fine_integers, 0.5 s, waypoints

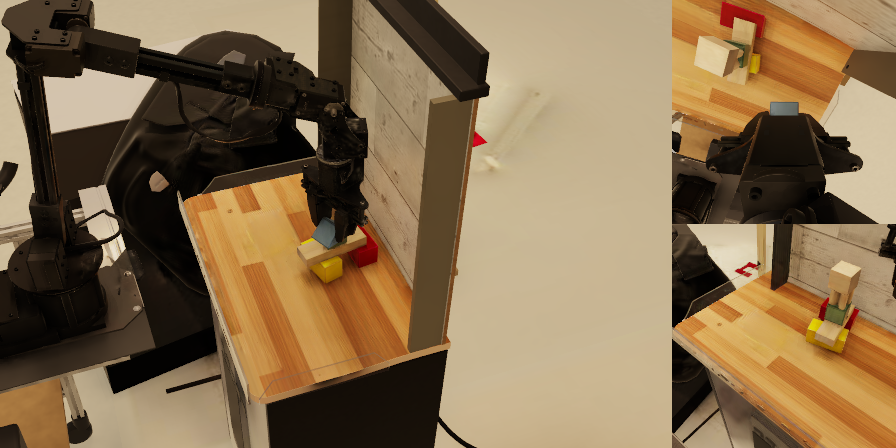R 306 -106 153, 1 1 -100, 37 -93 0, 28. Camera 40 -763 758, 29 70 -65, 93 -38 0
30551,-10602,15280,-30822,-5827,-211,2827

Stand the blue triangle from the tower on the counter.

29696,-12269,7840,-30839,-5607,-125,0
